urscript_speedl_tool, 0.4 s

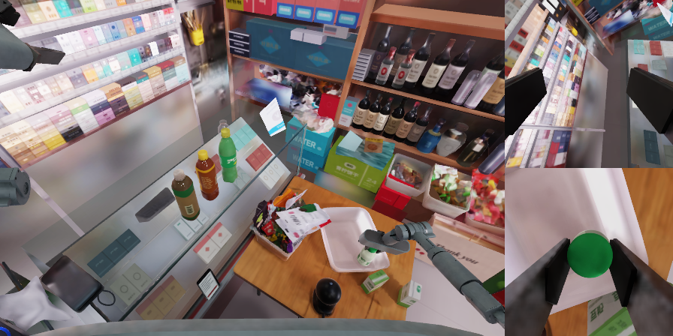R 523 991 500, 12 95 30, 93 -1 -36, 39. L -422 147 505, -3 45 89, 71 64 -30, 88. Base. Camera 1125, 0 70 71, 100 0 0

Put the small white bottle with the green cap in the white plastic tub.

speedl(in_tool([0.010, -0.003, 0.004, 0.01, 0.01, 0.00]), a=5) # right
rq_move(255) # right
speedl(in_tool([0.000, 0.000, 0.000, 0.00, 0.00, 0.00]), a=5) # left
rq_move(1) # left
set_base([0.000, 0.000, 0.000])
